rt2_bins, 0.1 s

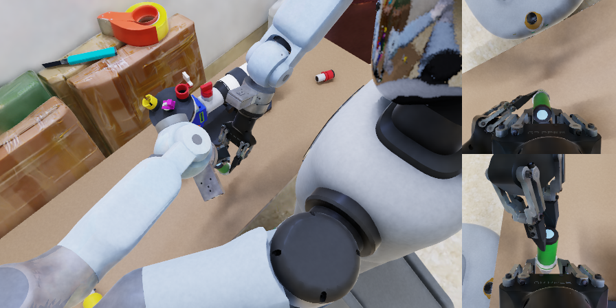R 320 31 574, -2 48 -88, 100 2 -1, 37. L 318 56 616, 17 -42 -89, 43 85 -31, 30. Camera -15 357 1415, 36 -37 -86, -72 -70 0

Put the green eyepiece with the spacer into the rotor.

0 128 130 126 128 128 128 255 128 128 128 128 128 128 255
